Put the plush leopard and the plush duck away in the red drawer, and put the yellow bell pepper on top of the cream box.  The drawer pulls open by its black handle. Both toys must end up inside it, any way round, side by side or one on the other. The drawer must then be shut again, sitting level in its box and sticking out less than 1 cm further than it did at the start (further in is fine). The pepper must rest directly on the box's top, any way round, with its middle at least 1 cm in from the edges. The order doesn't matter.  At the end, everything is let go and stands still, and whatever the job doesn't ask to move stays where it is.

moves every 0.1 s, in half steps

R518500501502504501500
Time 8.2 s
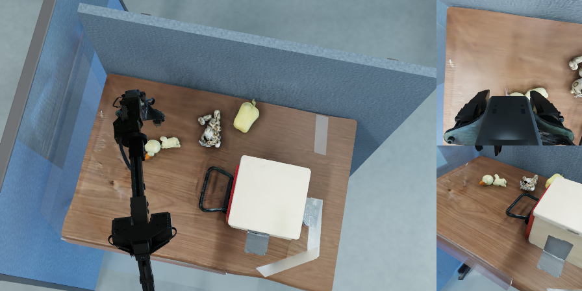C575 R462821354501599513400500506052

R535512496500508500500
R574514498502518501500
R611514501504526501500
R638512501508532500500
R651512500508534500500
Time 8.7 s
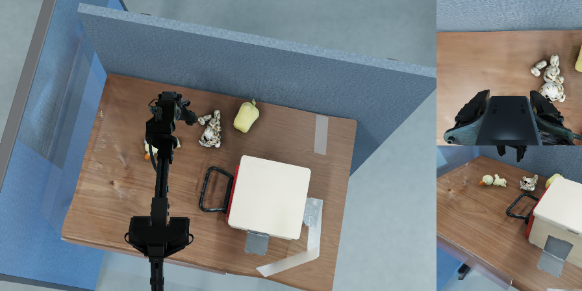C575 R483823356504598521403499523052

R651516498508536502500
R651518500510536503500
R628522498505530504500
R606526497503524503500
R563538499499514504500
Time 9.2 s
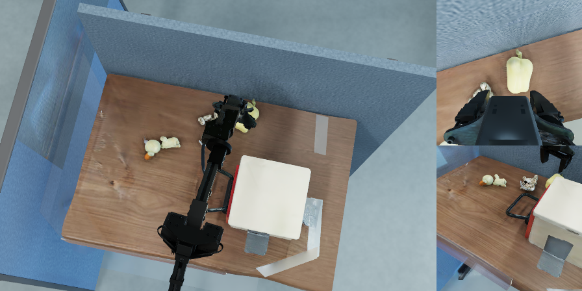C575 R514823356509595528412495547052

R529544502497506503500
R506536500
R494522498
R492514498
R494512498
R494510498
R492512498
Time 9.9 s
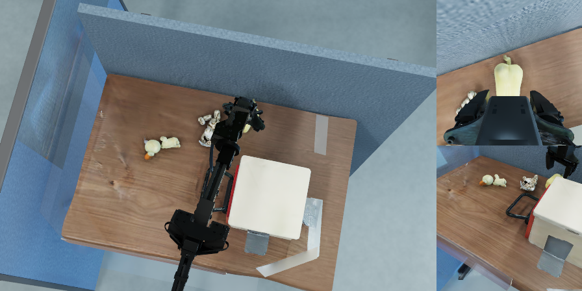C575 R517827357510596528413494549052

R494510498
R496506499
R496506499
hold
hold
R501516504
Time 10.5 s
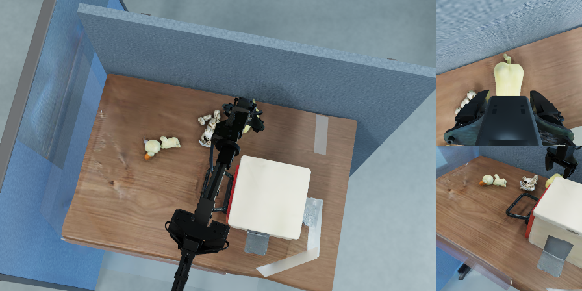C575 R517828356509596527413494549052

R501534509
R503546511
R505554512
R503542511
R502534507
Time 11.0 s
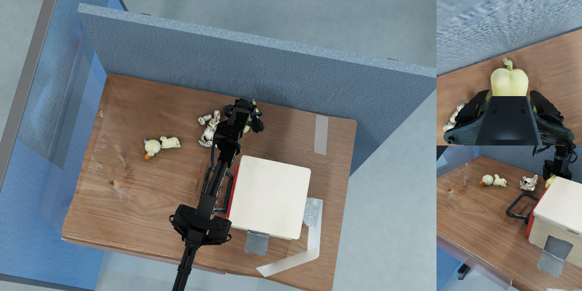C575 R518838359509596526413495549052

R501516504
R501504502
hold
R501498502
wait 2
R501498502500502500460
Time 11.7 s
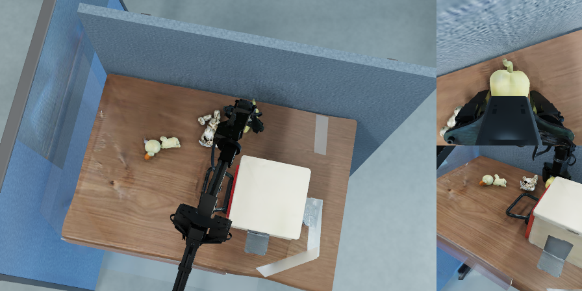C575 R518839359509596526413495549052

R501498502500502500460
R500500500500500500460
R501500498500500500460
R501502498498500499460
hold
R499482498
R498468493
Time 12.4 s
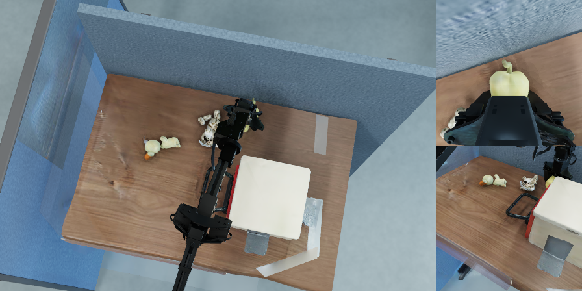C575 R518839360509596527413494549040

R499434489
R496402486
R500380473
R505376458504498499490
R516396428502494499490
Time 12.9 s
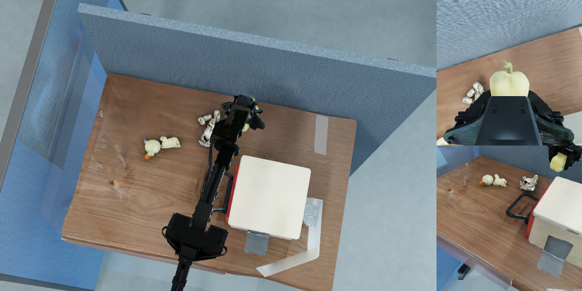C575 R516817352508596526411495546040

R527416406504492499490
R542446385504494499490
R554464379505496497490
R553476376502498499490
R552478378502498499490
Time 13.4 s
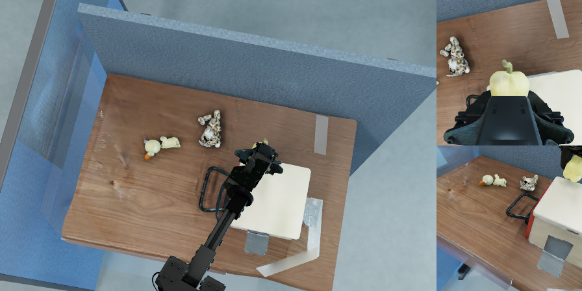C575 R524809325505596526407495536040

R546492399502500499490
R539506422502502499490
R523520453
R514524475
R505522489
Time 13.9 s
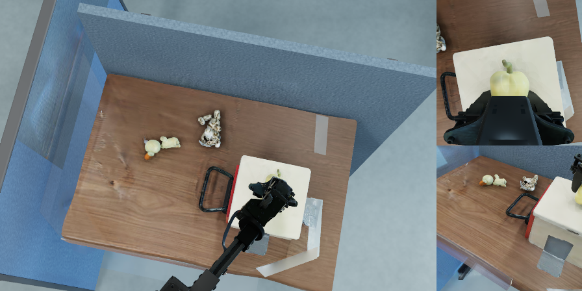C575 R530812311505596527407495536040

R504520495
R503512497
R501504496
hold
hold
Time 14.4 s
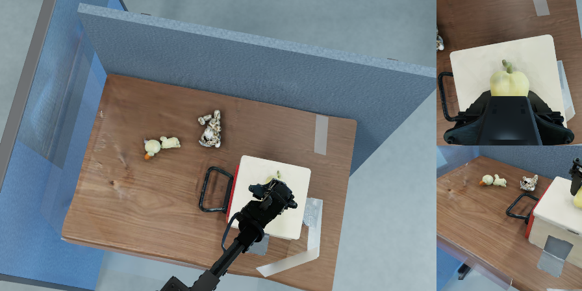C575 R530813311506596528407495536040

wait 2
R502500499500500500514
R502500499500500500512
R501484498500500500510
R500466500
R499440504
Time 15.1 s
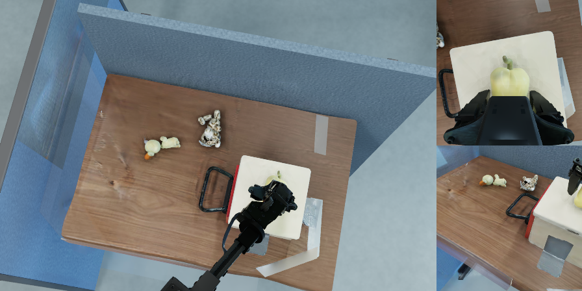C575 R529812310503596526407494535050

R499420502
R479438508498498499500
R461468511492494498500
R427508519485488500500
R398534527479486502500
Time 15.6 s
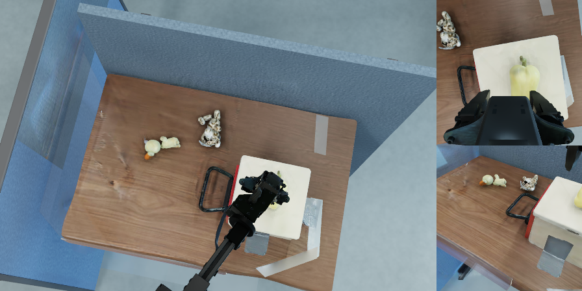C575 R522804312504598521407496535050

R381544532477482501500
R371552531476478503500
R383558527478480504500
R399564521479482502500
R438584512485486500500
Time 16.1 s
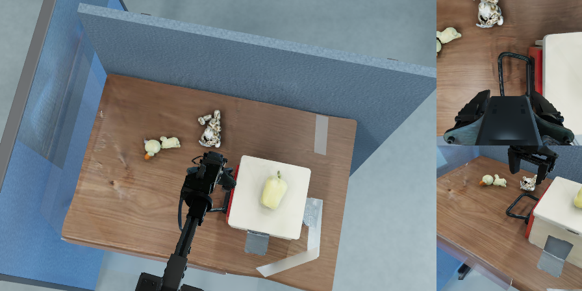C575 R497816318499600506403498526050

R469602505492490500500
R486594498494496500500
R495578496
R499552498
R499536498
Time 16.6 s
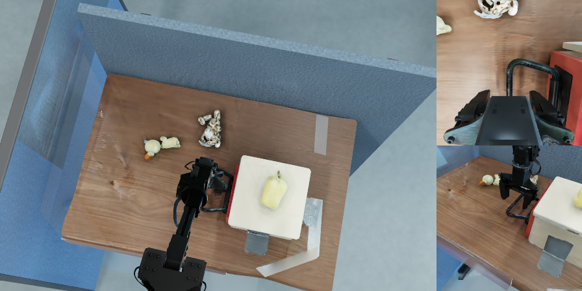C575 R495834319499600503403498523050

R498520499
R499508498
hold
hold
hold
R498500501501500498460
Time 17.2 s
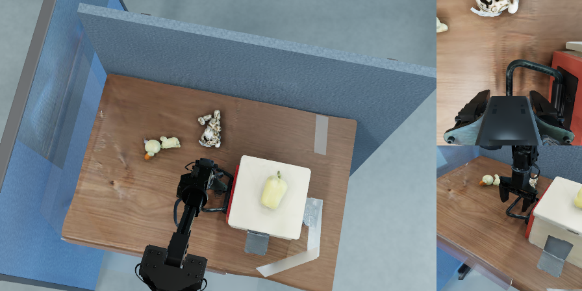C575 R495836319499600503403498523044

R498502499500500500460
R498502501498498499463
R500500500498500499482
R486500504500502500492
R473500506502500501492
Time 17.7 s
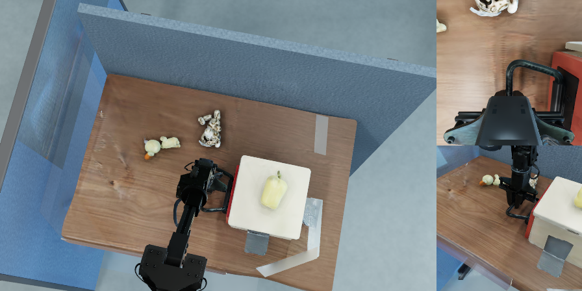C575 R495836319500600503403499523008

R449500509500500500492
R426500515
R412500515
R409500516
R416500514
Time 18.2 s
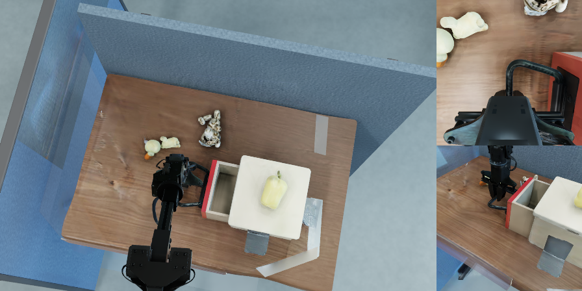C575 R480837322501600504403500523009

R419500513
R437502508
R453502504
R470502501
R482502497
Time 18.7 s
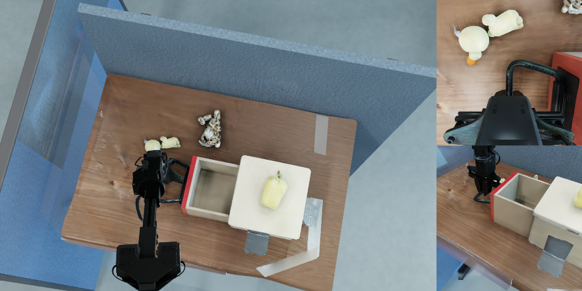C575 R471837324501600504402500522009

R487502496
R487502496
R488500498
R486500498
R489502496
R494500498
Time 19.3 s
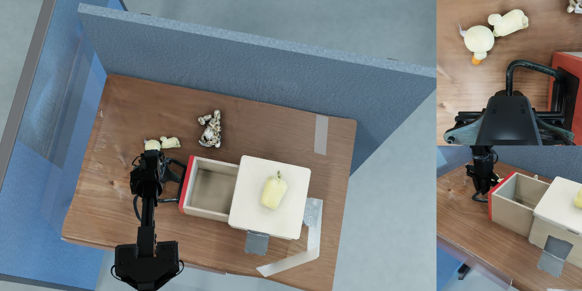C575 R470837324500600504402499522009

hold
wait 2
R498500499499500502540
R500498500500500500540
R503486503501500498533
R506474506502504499514
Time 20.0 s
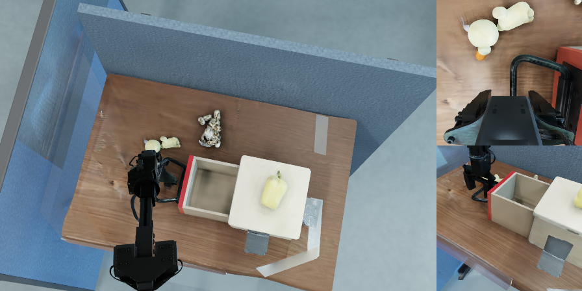C575 R468837323499600500403499524049

R505464525506528495500
R506460542507548490500
R504470556510558486500
R501482559510562486500
R499492556509564486500
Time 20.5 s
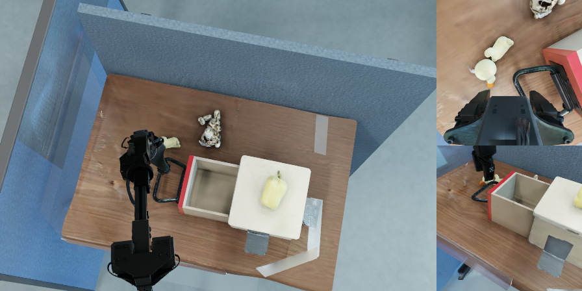C575 R467829334508600506429502570050

R499498556507564485500
R502502553506558487500
R504510549505554489500
R507518531502532492500
R512526516502510494500
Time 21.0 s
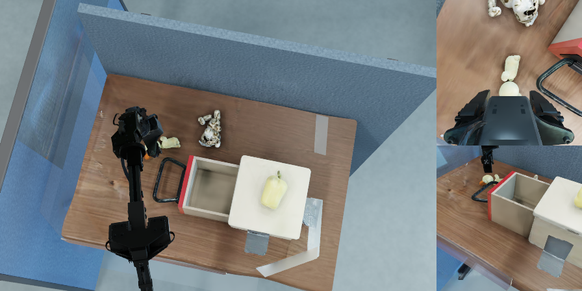C575 R467830344517598503466503594050

R511516505
R510504503
R509498505
R509498505
R510498503
R510496503
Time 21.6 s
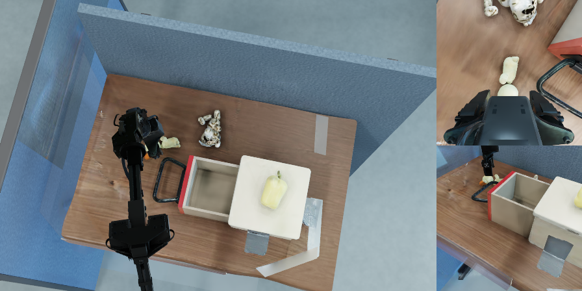C575 R467832344519598502467504594050

R508498502
R506498502
R501496502
hold
R508512500
R515528500
R517542499
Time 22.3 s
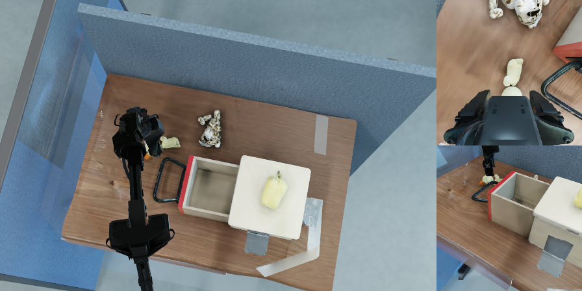C575 R468833346519598506466501594050

R520550498
R516544495
R512534495
R507520498
R505512497
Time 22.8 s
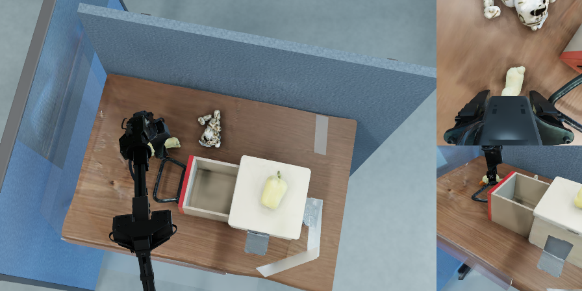C575 R470840346519598505466502594050

R505504497
R504504499
R504504499
R502504499
R502500499
R501502498
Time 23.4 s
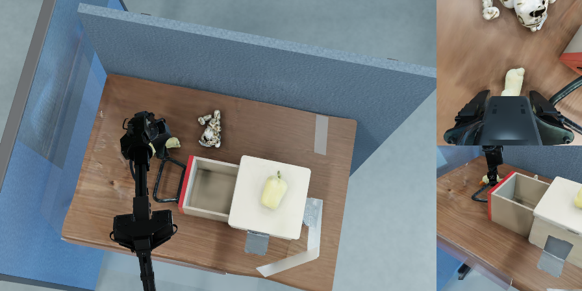C575 R470840346519598504467502594050

hold
hold
hold
R500500500500502500460
R500498500500502500460
R500498500500500500463
